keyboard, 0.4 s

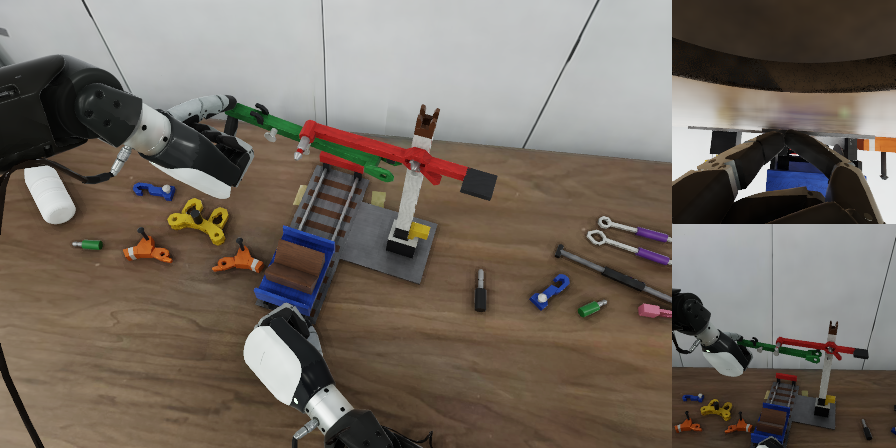R -56 749 237, 32 47 82, -94 6 33, 0, tips -5 147 172, -3 165 168, -12 129 110, -34 125 105, -51 127 109. L -138 536 453, 35 7 93, -1 100 -7, 13, tips 50 140 168, 46 174 162, 41 132 105, 62 128 97, 78 128 96. Camera 759, -1 88 47, 100 1 0

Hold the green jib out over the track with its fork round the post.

R> d4 w9 L> x13
